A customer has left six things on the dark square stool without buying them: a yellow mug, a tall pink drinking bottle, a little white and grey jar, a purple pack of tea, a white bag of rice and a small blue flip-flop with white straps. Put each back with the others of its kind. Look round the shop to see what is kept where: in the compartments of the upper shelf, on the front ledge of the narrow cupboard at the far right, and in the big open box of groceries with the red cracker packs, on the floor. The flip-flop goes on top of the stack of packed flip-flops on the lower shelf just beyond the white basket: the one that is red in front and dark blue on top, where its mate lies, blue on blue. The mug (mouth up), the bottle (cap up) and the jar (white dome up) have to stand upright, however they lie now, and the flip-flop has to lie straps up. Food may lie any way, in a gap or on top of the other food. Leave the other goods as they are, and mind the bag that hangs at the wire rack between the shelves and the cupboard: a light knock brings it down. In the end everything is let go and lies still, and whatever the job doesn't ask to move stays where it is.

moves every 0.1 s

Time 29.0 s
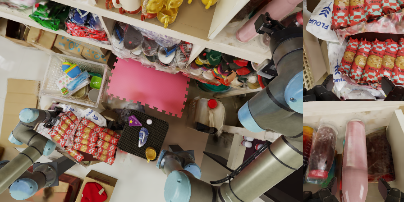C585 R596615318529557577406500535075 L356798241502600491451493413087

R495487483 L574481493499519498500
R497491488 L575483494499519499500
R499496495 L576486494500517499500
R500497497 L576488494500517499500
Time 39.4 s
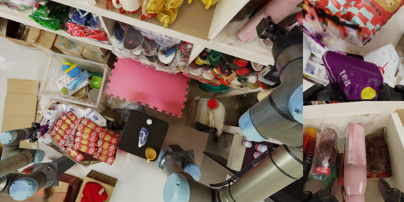C585 R595612314529557577406500535075 L305830216500600500492500400053

L501514500
L501511500
L500507500
L500505500
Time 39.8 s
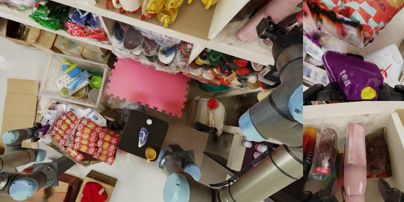C585 R595612314529557577406500535075 L305834216500600501492501400053

L500503500499500500534
L500501500499500500534
L500500500499500500534
L500499501500500500528
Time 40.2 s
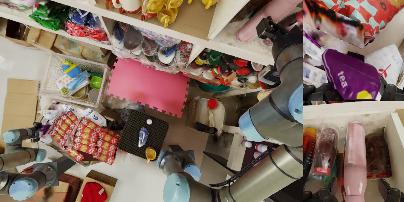C585 R595612314529557577406500535075 L305834216500600500492500400077

L500500501500500500516
hold
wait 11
R499504498499500501500 L500498500
R497508496498500501500 L500496500
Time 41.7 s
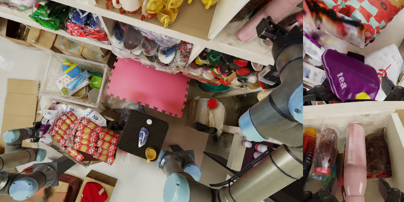C585 R595613314529558576406500535075 L305834216500600499492499400087

R493520489495500502500 L500490500
R489527483492500503500 L500486501
R483542475489500505500 L500480501
R479549471487500506500 L500477501
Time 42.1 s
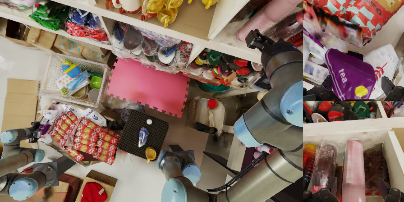C585 R591624308526567570407499536075 L305829216500600499492499400087

R474558465486500506500 L500471501
R472560463485500506500 L500468501
R470563461485499506500 L500469501
R470562462485499507500 L501473501
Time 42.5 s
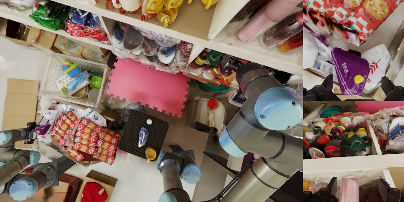C585 R581646295520581556406499535075 L305818216500600499492499400087

R469562462486499506500 L501482501
R469562463486499506500 L501487501
R469563462486498506500 L500494501
R470563462486498506500 L500497501
